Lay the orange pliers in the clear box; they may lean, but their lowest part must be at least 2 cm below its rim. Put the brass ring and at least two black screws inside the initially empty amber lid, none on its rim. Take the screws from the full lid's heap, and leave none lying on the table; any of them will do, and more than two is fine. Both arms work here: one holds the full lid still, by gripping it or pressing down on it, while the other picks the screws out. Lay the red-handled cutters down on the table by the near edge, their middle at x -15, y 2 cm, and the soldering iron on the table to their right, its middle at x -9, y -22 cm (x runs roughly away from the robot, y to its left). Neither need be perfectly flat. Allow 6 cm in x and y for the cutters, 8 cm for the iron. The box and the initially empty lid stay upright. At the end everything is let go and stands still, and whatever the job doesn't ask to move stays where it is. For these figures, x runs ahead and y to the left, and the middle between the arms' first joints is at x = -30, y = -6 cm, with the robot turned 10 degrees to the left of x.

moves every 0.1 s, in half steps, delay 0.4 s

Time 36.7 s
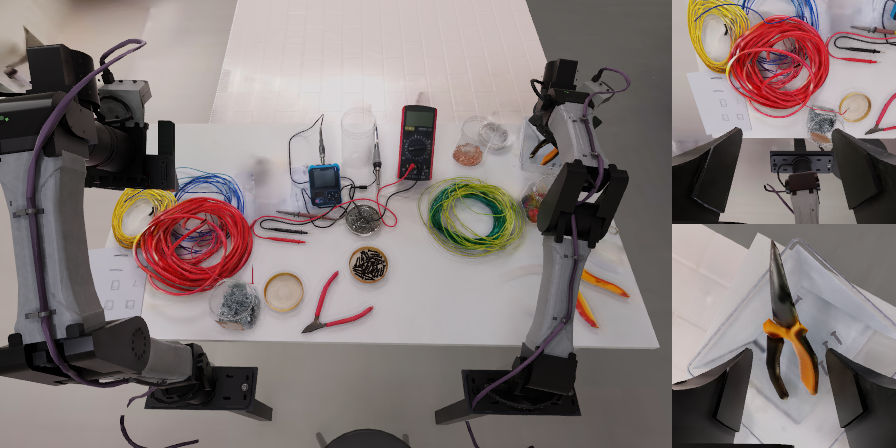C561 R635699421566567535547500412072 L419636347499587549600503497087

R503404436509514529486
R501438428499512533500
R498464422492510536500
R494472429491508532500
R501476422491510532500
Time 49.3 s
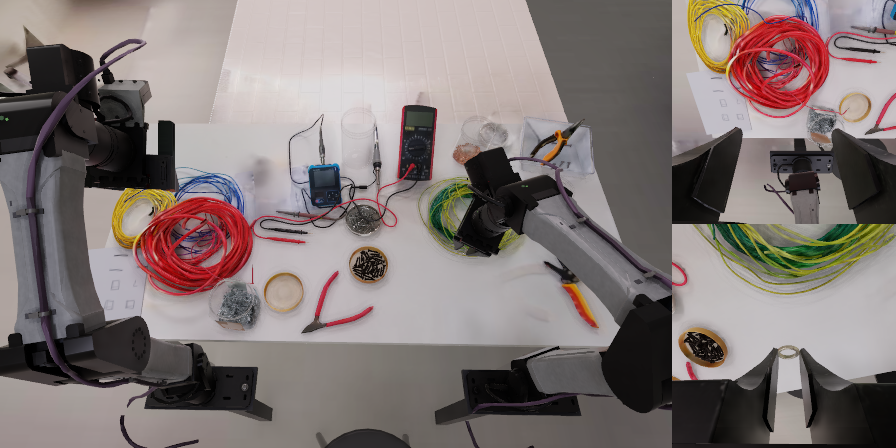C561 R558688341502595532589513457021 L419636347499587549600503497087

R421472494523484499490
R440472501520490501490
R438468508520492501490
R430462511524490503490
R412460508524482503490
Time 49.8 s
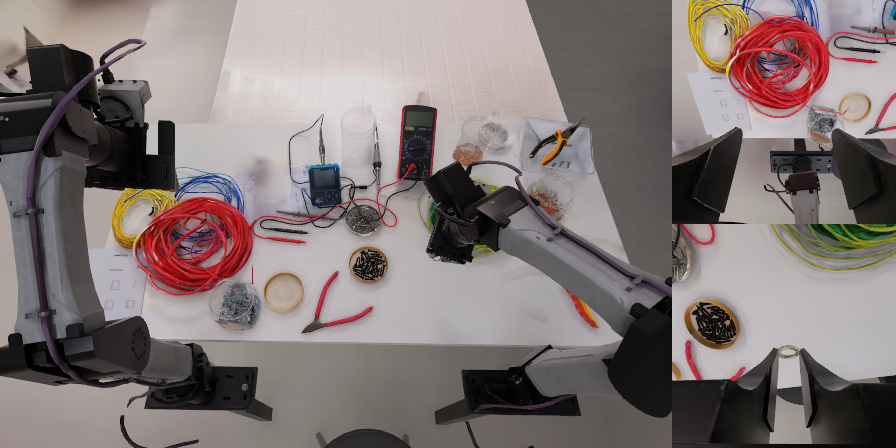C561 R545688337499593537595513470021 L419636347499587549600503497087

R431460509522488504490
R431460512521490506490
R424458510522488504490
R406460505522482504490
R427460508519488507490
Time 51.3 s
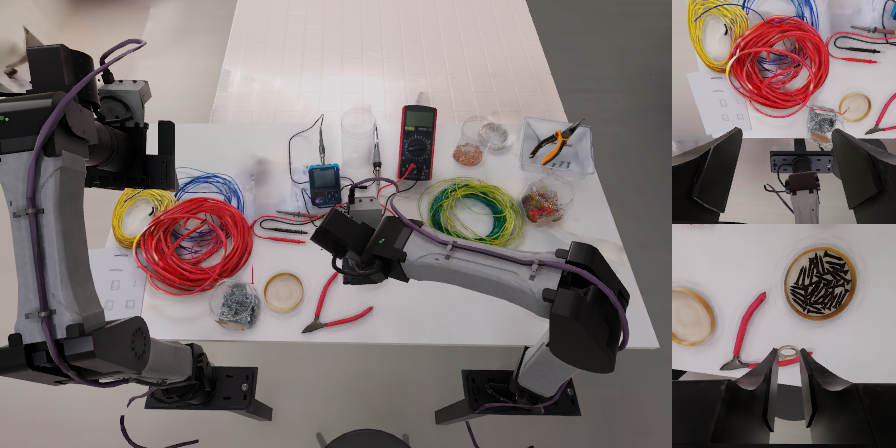C561 R502690329488588547599507512021 L419636347499587549600503497087

R409472502521472503490
R404486499521468503490
R409496502521466503490
R433490508520474504490
R438496511519476507490
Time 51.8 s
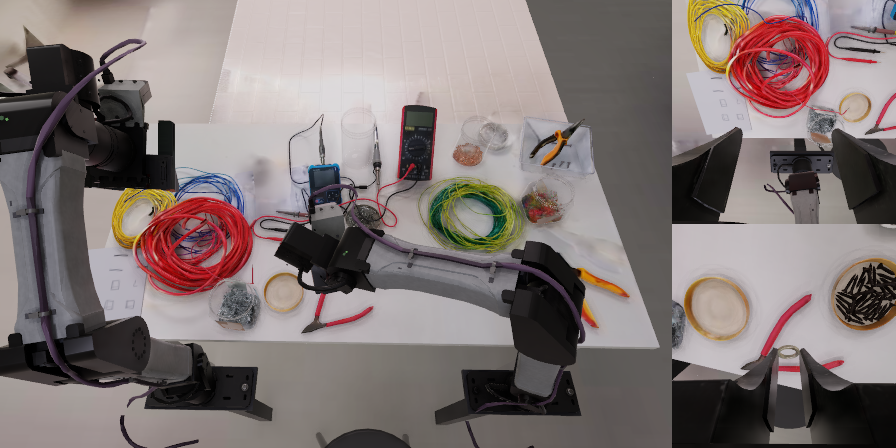C561 R490691327484586549597504526021 L419636347499587549600503497087

R441496514519480510490
R442496513518482511490
R450500512515488508490
R460498511514492509490
R464492513512496511490
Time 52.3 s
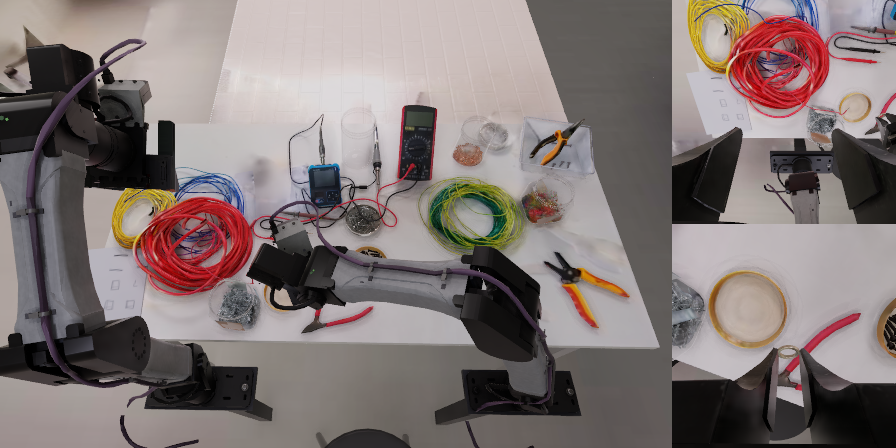C561 R477700325478584549590498544021 L419636347499587549600503497087

R466486513512498511490
R472484511511498509490
R475488508509498508490
R477494507508498506490
R480500504507498505490
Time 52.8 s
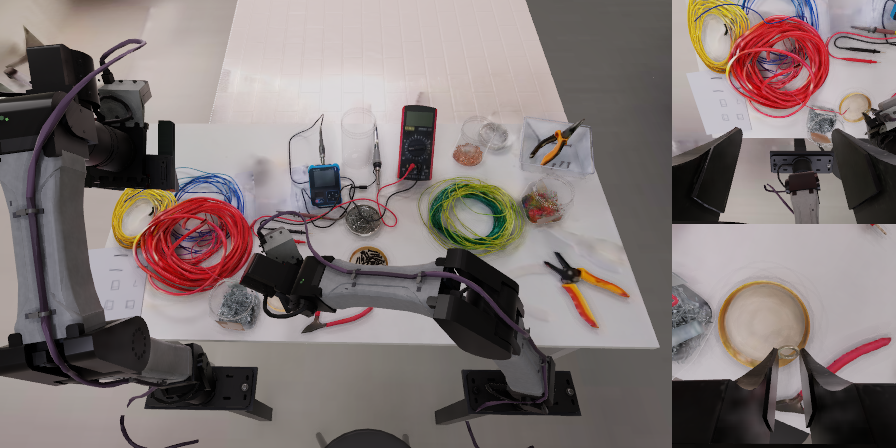C561 R473706325475583550588497548021 L419636347499587549600503497087

R481506503504498505490
R484506500
R489506499
R492506497
R493506495
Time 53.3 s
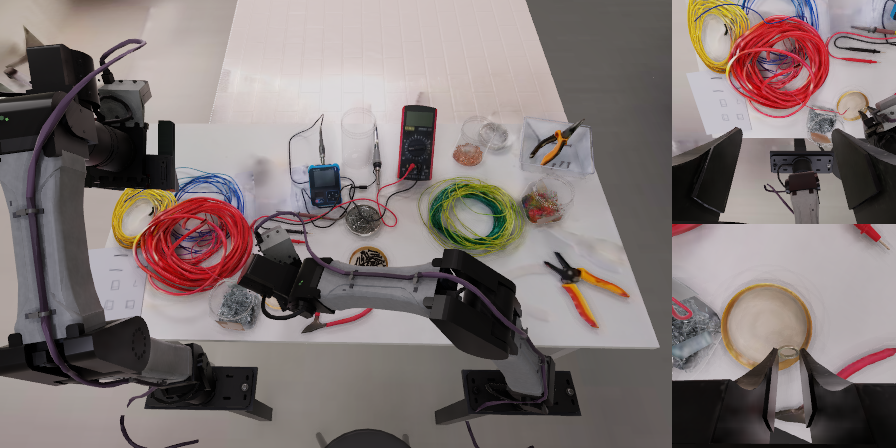C561 R470706327472580553588498548021 L419636347499587549600503497087

R495506497
R496506495
R495506494
R496506495
R496506495
R497498497
R500490500
R494486502
R485484505
R478486506
R478486506
R481480506
R480472504
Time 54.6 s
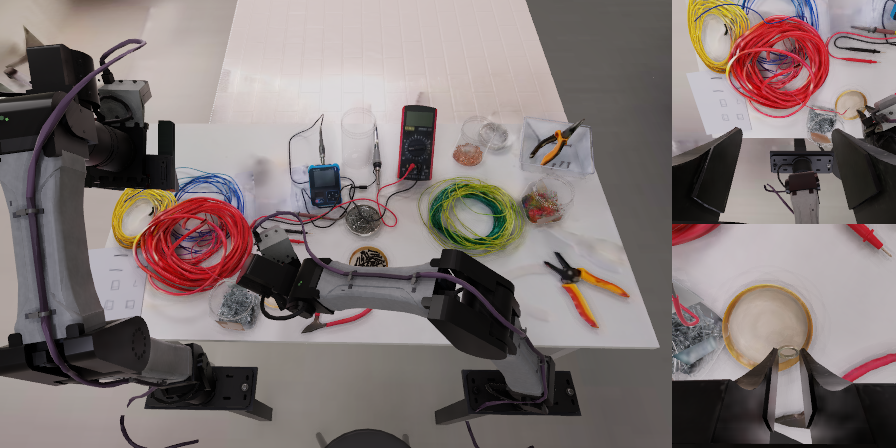C561 R469706327471580553587499548021 L419636347499587549600503497087

R483476504
R489478502
R492482499
R494486500
R494490500
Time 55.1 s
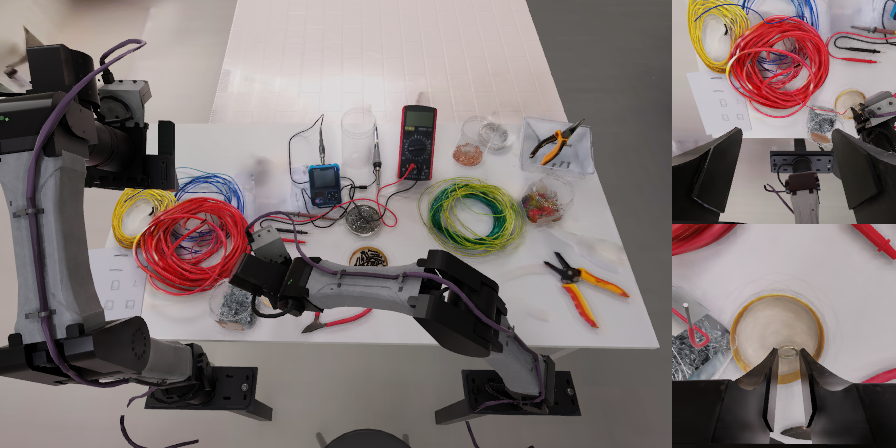C561 R465708328472580553587498549021 L419636347499587549600503497087

R494490500
R494490500
R494490500
R494490500
R494490500
R494490500
R494490500
R494490500
R494490500
R496490501
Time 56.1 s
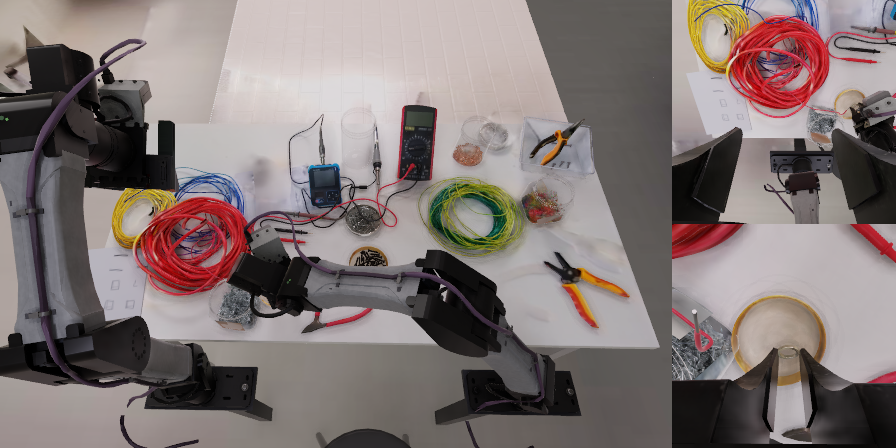C561 R465709329472580553587498549021 L419636347499587549600503497087

R496490501
R497490503
R500492503
R501496502
R501496502
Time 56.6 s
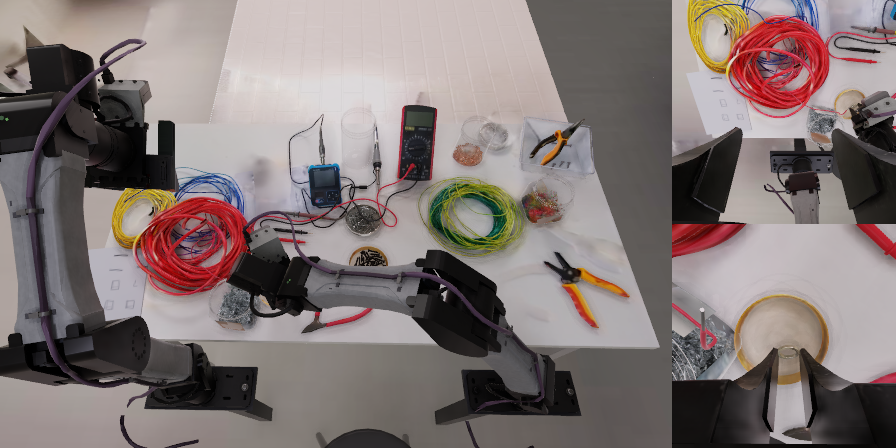C561 R464708328471581552587499550021 L419636347499587549600503497087

R501496502
R501496502
hold
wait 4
R503498500503502500514
R504500499503502500512
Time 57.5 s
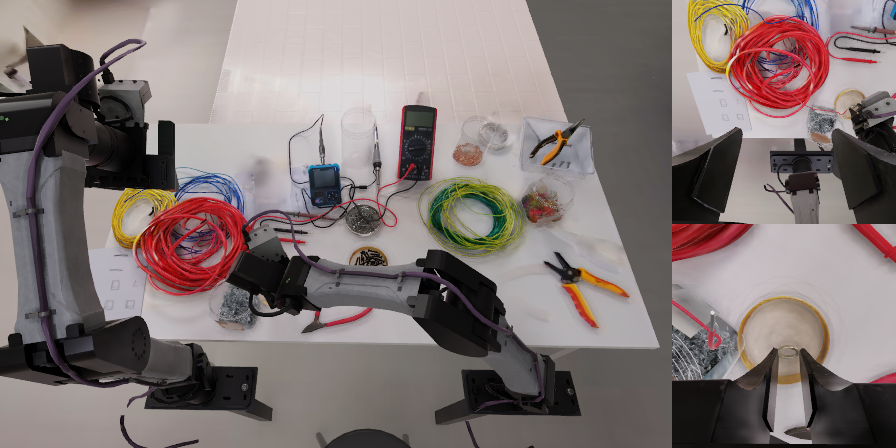C561 R464708328471580552587499550021 L419636347499587549600503497087

R506500498503502500510
R511502498
R515502495
R519502491
R522498489
R518490487
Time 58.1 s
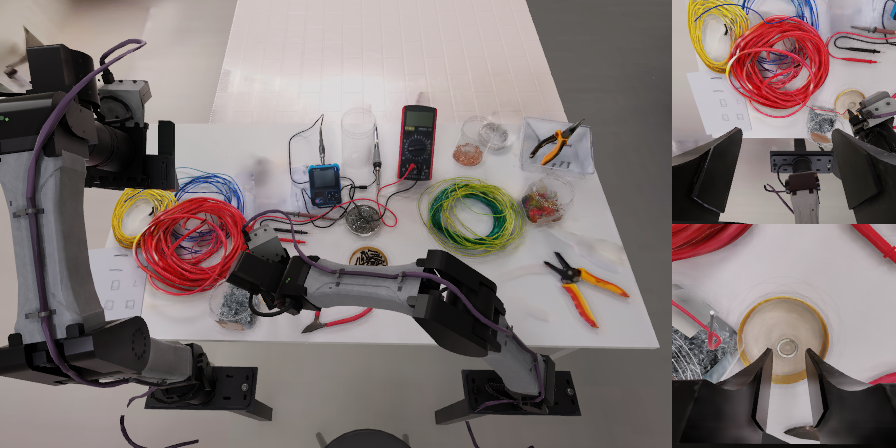C561 R464708328471580552587499550032 L419636347499587549600503497087

R516492488
R514492485
R514492485
R515492484
R512492484
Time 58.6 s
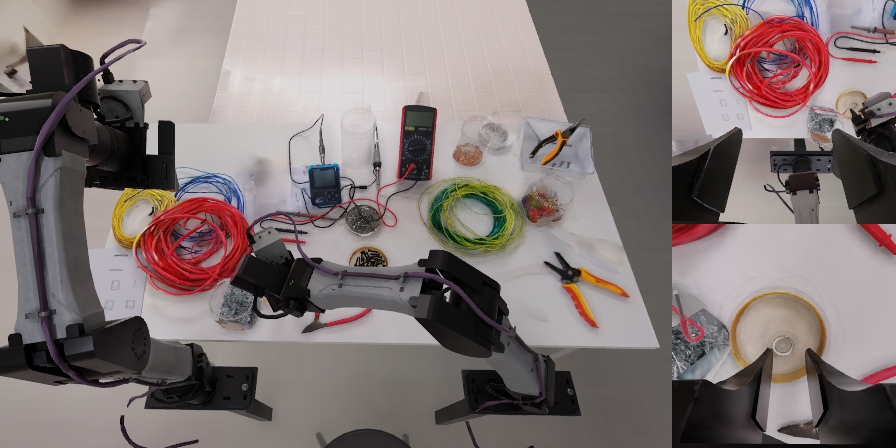C561 R467709328473581552587497550032 L419636347499587549600503497087

R509492486
R506492489501502504500
R506492492
R505490493501502504500
R505492493501502504500
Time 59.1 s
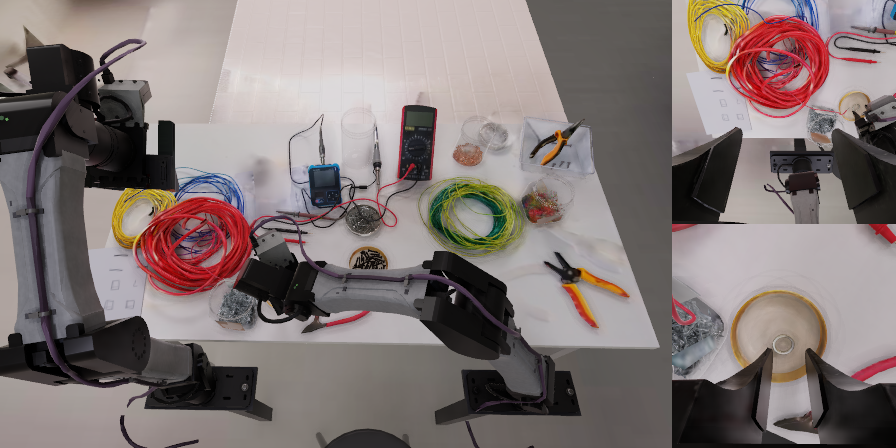C561 R469709326473581552587497550032 L419636347499587549600503497087

R505492493501502504500
R502492493
R499492496
R496492501
R495492504
R495492504
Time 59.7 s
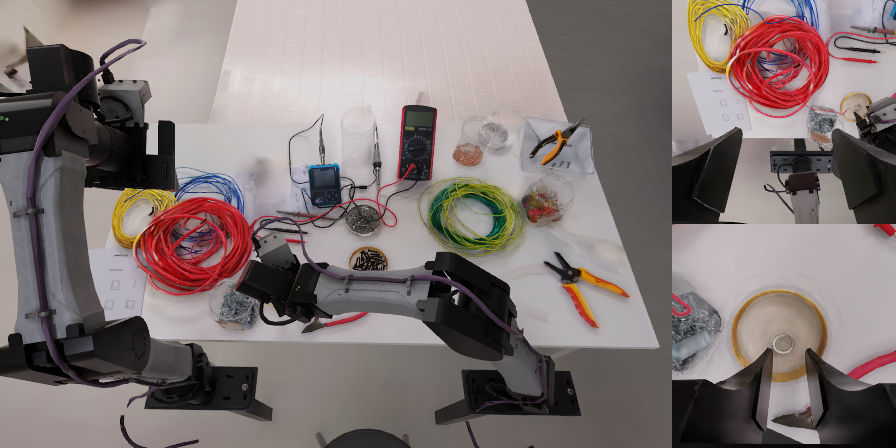C561 R470709325473581552587497550032 L419636347499587549600503497087

R497494503
hold
hold
hold
R500484503
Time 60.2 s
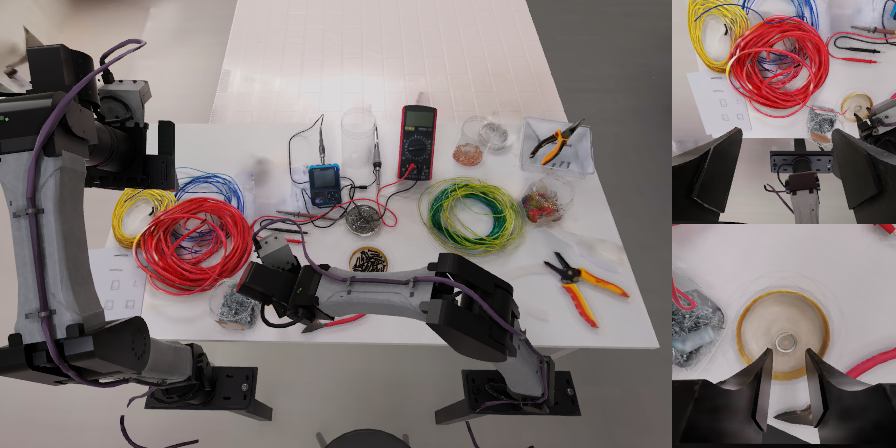C561 R469708325472580553587498549032 L419636347499587549600503497087

R500468506
R501442510501502502500 L514504501500500500468
R503422513 L528506502500502500468
R517410517513510502494 L554512504497502500481
R537412518521518503494 L568516505496500501500
R565438517525524502500 L576516508495498504500
R590468515526528499500 L574520510494494502500
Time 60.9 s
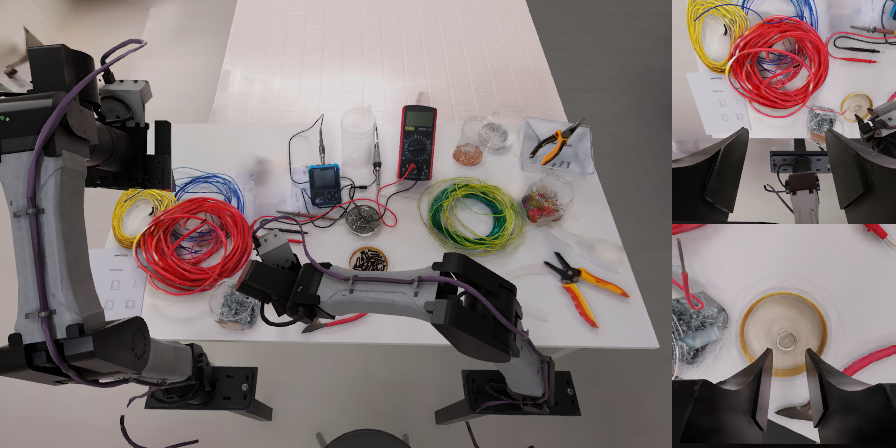C561 R469704325471579553587499549032 L420637347500587549600502495065

R589494511524526497500 L566522512494490502500
R581500514525524502500 L565526517494490502500
R575494517528524508500 L570528519494490502500
R578490517529524509500 L575528519494492502500
R547486515523518509500 L550520518497490503500
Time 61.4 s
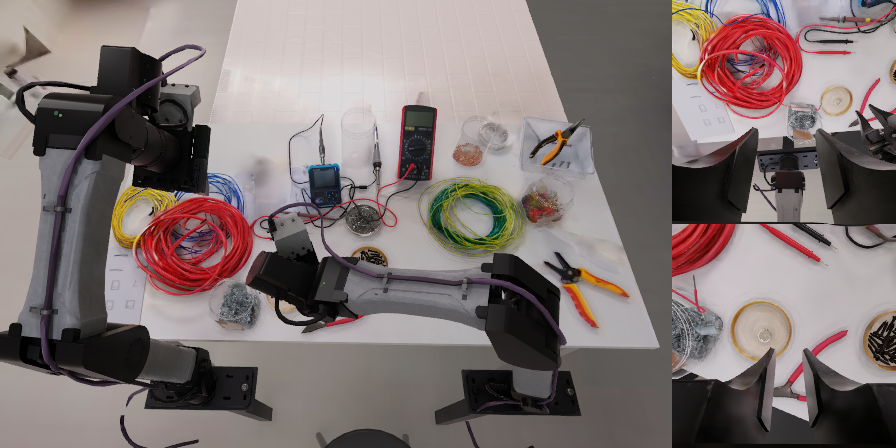C561 R481690328476570567593496537027 L438639347504589545599502487056

R547488515523518509500 L550516518500490500500
R556492515523520509500 L558512518502490499500
R577498513525522507500 L576514521503494497500
R553494512521518506500 L561512521504494499500
R539498514519518507500 L558512524503494497500
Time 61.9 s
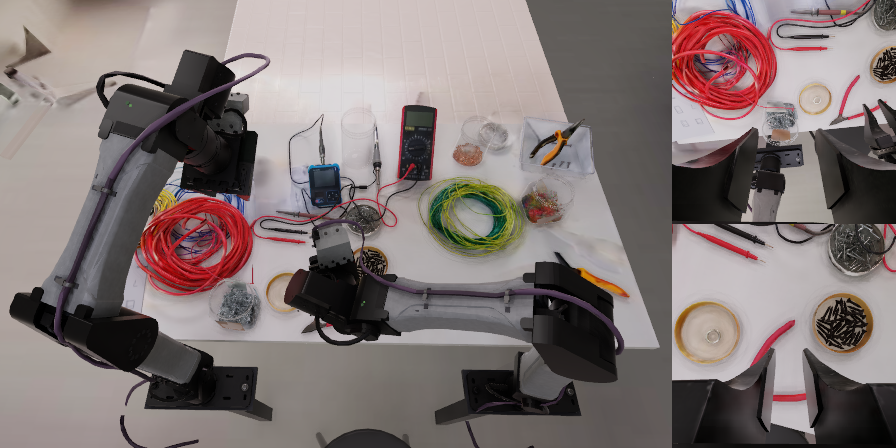C561 R495689329483558579597495525027 L452644347504592539599501486056

R533508517521518506500 L562508523503494497500
R544520514522518504500 L579512524502496496500
R532514512517514504500 L562510520
R517512514517512507500 L560514517500494497500
R509512516517512507500 L564514519499494498500
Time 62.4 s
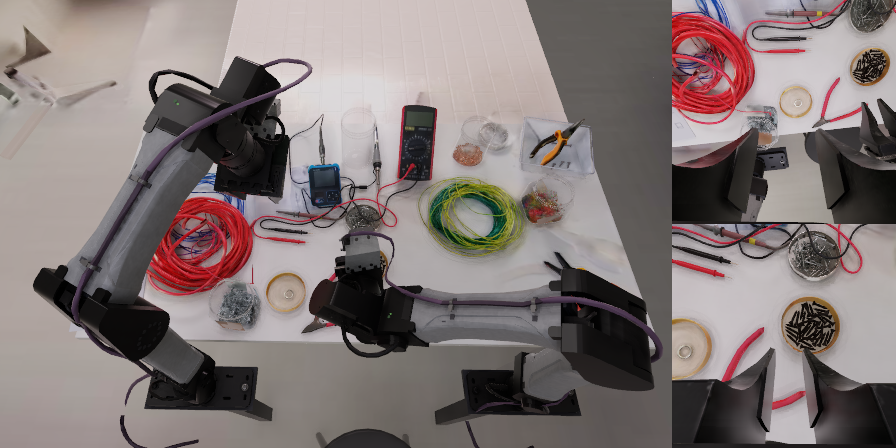C561 R507690330490548587599496514027 L465647348506592538599499485056

R514526517517514504500 L580518518496496498500
R512532514513512502500 L587532512493500498500
R507540515509508498500 L579542506490500501500
R506542513505506496500 L572542504489498499500
R506534510503504495500 L575544504489500499500
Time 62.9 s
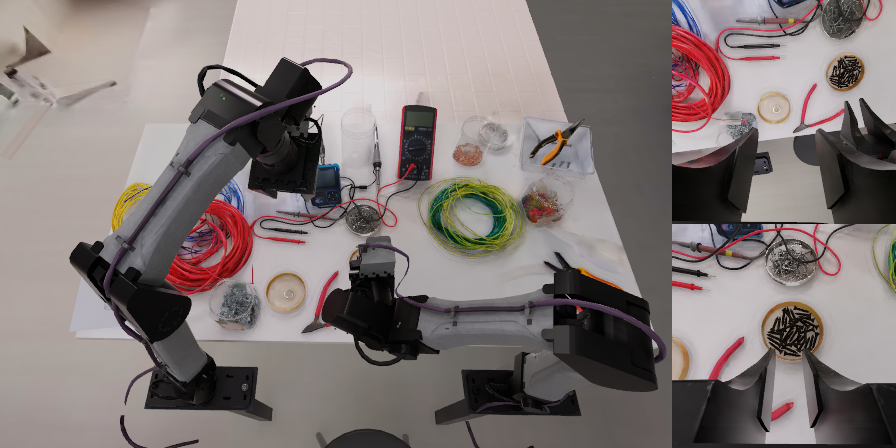C561 R512692332495539592600499506027 L481650351510593536598496483056

R505526506501502492500 L575552498486500499500
R507522505501502489500 L564550495486502499500
R508524503501502489500 L562556492484502500500
R510524505499502487500 L562562492483502499500
R510524505499502487500 L550546494486502499500
